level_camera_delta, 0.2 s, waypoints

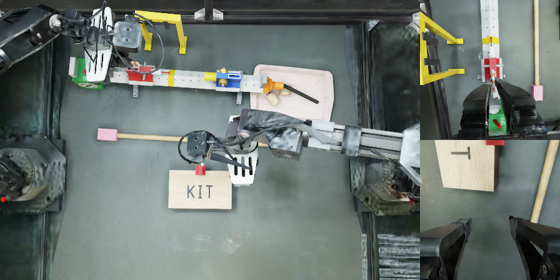R 79 787 25, 2 96 -27, 2 27 96, 42. L -178 744 257, 43 90 -4, -5 -2 -100, 3. Camera 897, 1 99 10, 100 -1 0

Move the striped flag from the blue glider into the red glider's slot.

R501501500501501500501 L498494496500501501497
